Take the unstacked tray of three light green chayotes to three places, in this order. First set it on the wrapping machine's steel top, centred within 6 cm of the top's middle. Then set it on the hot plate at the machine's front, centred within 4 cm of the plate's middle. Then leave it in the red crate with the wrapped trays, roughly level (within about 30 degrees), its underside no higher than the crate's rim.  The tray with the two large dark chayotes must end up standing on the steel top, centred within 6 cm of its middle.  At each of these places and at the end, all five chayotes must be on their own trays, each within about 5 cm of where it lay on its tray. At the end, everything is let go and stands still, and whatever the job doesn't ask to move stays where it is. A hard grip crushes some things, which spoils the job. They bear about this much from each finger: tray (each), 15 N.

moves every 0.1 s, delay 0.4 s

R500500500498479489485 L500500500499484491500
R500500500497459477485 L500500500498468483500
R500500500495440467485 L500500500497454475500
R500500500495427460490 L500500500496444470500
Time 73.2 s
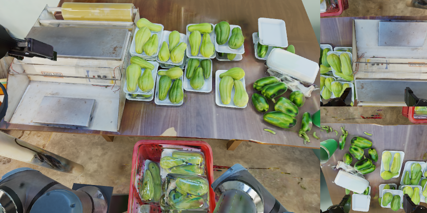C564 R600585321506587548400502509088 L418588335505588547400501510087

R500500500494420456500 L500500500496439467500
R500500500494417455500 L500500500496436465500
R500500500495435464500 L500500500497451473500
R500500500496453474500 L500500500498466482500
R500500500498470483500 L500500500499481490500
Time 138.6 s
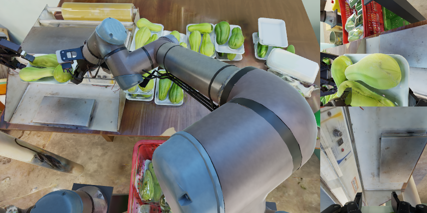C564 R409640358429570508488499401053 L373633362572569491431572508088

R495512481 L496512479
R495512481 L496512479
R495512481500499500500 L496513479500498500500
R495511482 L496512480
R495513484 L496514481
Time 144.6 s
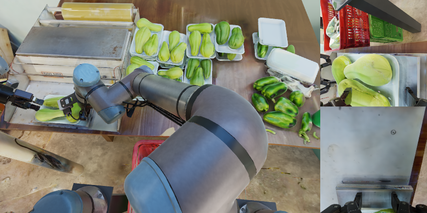C564 R410679336460592504491500400053 L363673340572569493431572506087

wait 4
L501499500
L502499500
R500501500 L503500500
L504500499
R500502500 L505500499
L504499499
L504499499
L504499499
R500502500 L504499500500499500500
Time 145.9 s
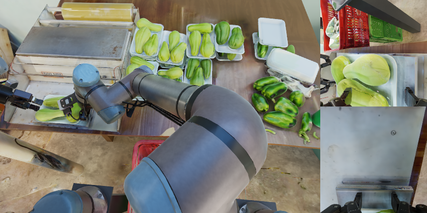C564 R410679336461592504491500400053 L362673340572569493431572506087

L505499500
L505499500
L504499499
R500500500 L500500500
L500500500
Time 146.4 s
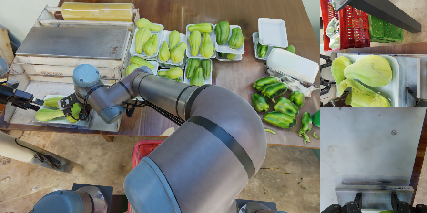C564 R410679336460592504491500400053 L363673340572569493431572506087

R500499500
R501498500
R501497500
R501496501
R501495501
R500495501
R500494502
R499494502
R499494502
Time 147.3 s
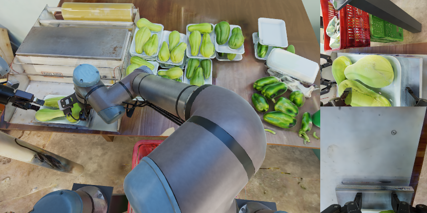C564 R410679336461592503492500400053 L364673340572569493431572505087

R500494502
R500494502
R500495502
R500496502
R500498501
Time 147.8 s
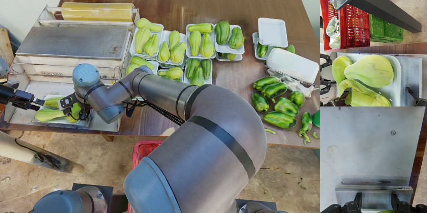C564 R410679336461592503492500400053 L364673340572569494431572505087

hold
hold
hold
R499501500 L502499500
R498501500 L504499500
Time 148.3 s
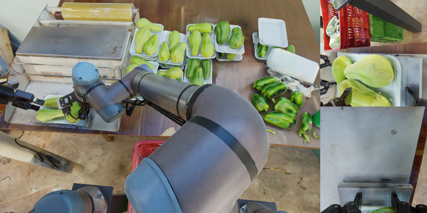C564 R410678337461592504492500400053 L364673340572569494431572505087

R498500500 L505498500
R497501499 L505498499
R496502499 L504499499
R495503499 L503499499
R495503499 L503499500
R495503499 L503499500
R495503499 L503500500
R496503499 L503500500
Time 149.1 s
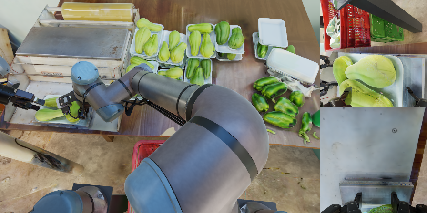C564 R409677337460592504491501400053 L365673340572569494431572505087

R496503499 L503500500
R497503498 L503500500
R498503498 L504500500
R499503498 L504500499
R499503498 L505500499
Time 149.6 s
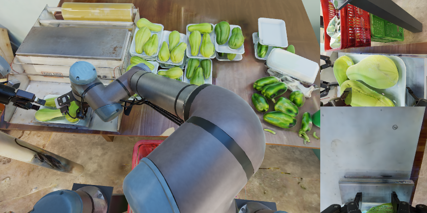C564 R408677337460592504491501400053 L365673340572569494431572505087

R499503498 L505500499
R499503498 L506499499
R499502498 L505499500
R499502498 L504499500
R499502498 L503500500
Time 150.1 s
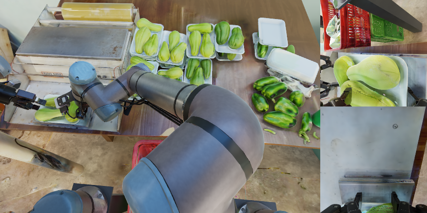C564 R408677337461592504491501400053 L366673339572569494431572505088

R498502498 L502500500
R498502498 L502500500
R498502498 L502500500
R498502498 L502500500
R498502498 L502500500
R498502498
R500502497 L501500499
R502502495 L500500500
R504503494 L499500500
R505503493 L498500500
R505502494 L497500500
R503502496 L497500500
R502503497 L497501500
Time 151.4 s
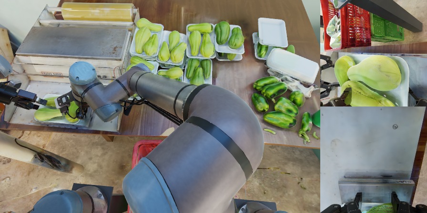C564 R408677337461592504491501400053 L367673340572569494431572505088

R501504498 L498501500
R500504499 L498501500
R499504499
R498504499
R497504499
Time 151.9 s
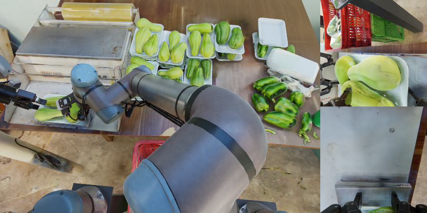C564 R409678336461592504491500400053 L366672340572569494431572505087

R496504499
R495503499
R496503499
R497503499 L501500499
R498503499 L502500499
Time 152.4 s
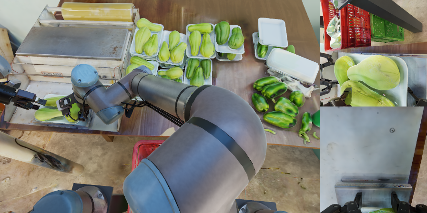C564 R409678336460592504491500400053 L366673340572569494431572505087

R499503499 L503500499
R499502499 L504500499
R499502499 L505499500
L505499500
L504499500
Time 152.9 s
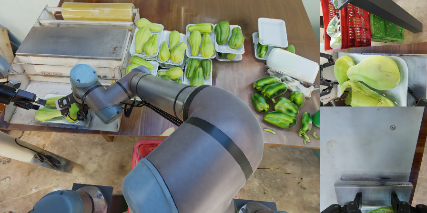C564 R408679336460592504491500400053 L366673339572569494431572505087

L503499500
L503499500
L503498501
L503498501
L503498501
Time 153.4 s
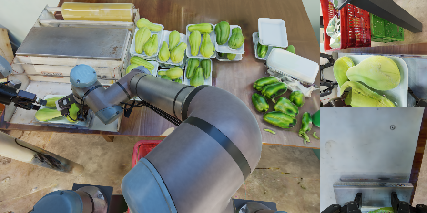C564 R408679336461592504491500400053 L366673339572569494431572505088

L503499501
L503499501
R500498499 L502499501
R500498500499501500500 L501499501
R501497500
R501497500
R500497500
R500497500
R500497501
R500497501
R500497501
R500497501
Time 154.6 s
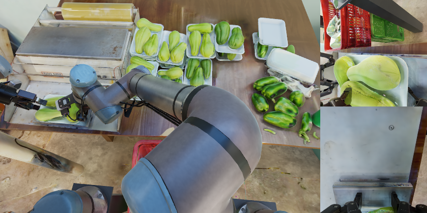C564 R408679336461592503490499400053 L367673339572569494431572505088

R500498501
hold
hold
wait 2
R499501500
R499502500 L501500499
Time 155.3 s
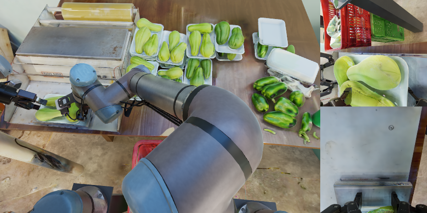C564 R408679336461592503490499400053 L367673340572569494431572505088

R499499500500500502500 L501499499500500502500
R498495500500500505500 L502498499
R499490499500500511500 L503495498501500505500
R500485498501500516500 L505493497501500507500
R503482496502500519500 L509491496501500507500
R507481495502500521500 L512490494501500507500
R509482494502500520500 L514490493500500506500
R511484492502500517500 L516490492500500505500
R513485492502500515500 L518489491500500503500
R515487491502500513500 L519489490
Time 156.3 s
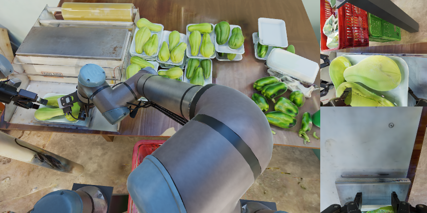C564 R408675336449586504490498401053 L368671339568573494427568506088

R515488491502500512500 L520488490500500502500
R512491492501500509500 L516491492
R512491492501500507500 L515490492
R512492492501500506500 L515489492
R513491492500500505500 L516487492
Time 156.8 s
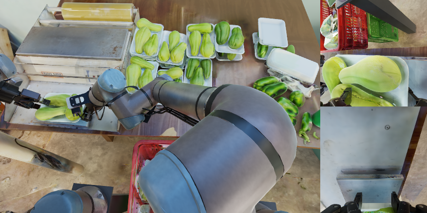C564 R412670334436576505490498400053 L373668337565576494425565506088

R514491492500500504500 L518486492500500499500
R515491492500500504500 L518486491
R515491491500500503500 L518485491500499498500
R516491492 L518485491500499498500
R515491492 L517485491500499497500
